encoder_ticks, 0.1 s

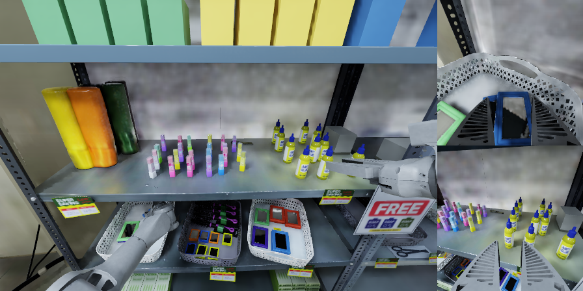R joints -87 -48 80 -152 117 -68 -23, 436 -289 504, 87 26 -42, 29 -96 0, 46. L joints 27 13 23 -58 -47 14 45, 727 351 29, 67 42 -61, 53 -85 0, 83. Base. Camera 53 23 749, 89 0 -45, 0 -100 0
1056,1506,2958,316,3382,1277,1784,46,2351,2195,2311,1384,1516,2210,2559,83,0,0,2048

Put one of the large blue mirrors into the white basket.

1056,1506,2958,316,3382,1277,1784,48,2336,2185,2314,1421,1521,2192,2545,84,0,0,2048
